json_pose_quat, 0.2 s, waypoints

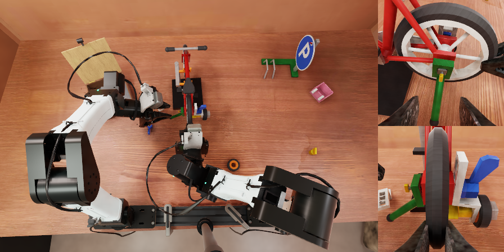R 282 32 111, 96 6 -26, 5 -100 -3, 15. L 334 108 125, 10 -88 -47, -99 -15 7, 38. Camera 60 23 786, 32 2 -95, -1 -100 -2
{"right": {"position": [0.282, 0.032, 0.111], "rotation": [0.028, -0.793, -0.010, -0.608], "gripper": 0.015}, "left": {"position": [0.334, 0.108, 0.125], "rotation": [0.358, 0.662, -0.546, 0.368], "gripper": 0.038}}

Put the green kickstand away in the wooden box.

{"right": {"gripper": 0.008}, "left": {"position": [0.339, 0.098, 0.130], "rotation": [0.382, 0.605, -0.579, 0.390]}}
